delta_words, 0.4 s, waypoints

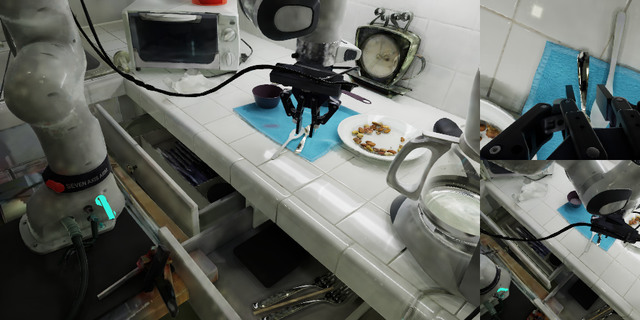R 156 438 701, 0 100 0, -89 0 45, 29. Camera 691, 0 60 80, 100 -1 0

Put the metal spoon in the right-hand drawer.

R left 2 down 35 away 1 tipaway 0 close 1
